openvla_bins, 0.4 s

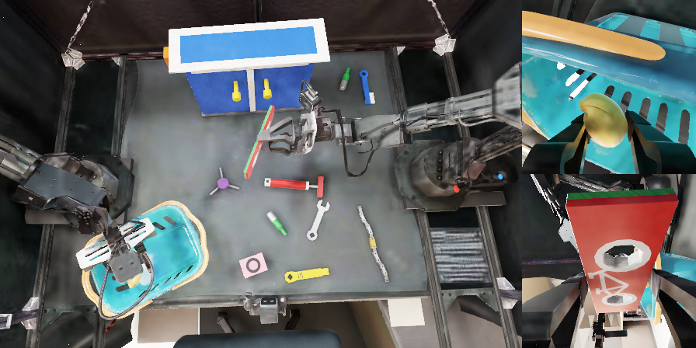R 3 -71 632, -100 8 -2, 0 25 97, 49. L -301 212 677, 3 76 65, 79 -42 45, 30. Camera 814, -1 -25 -97

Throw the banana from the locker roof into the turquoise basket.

128 128 128 128 128 128 153 127 128 129 128 128 128 211
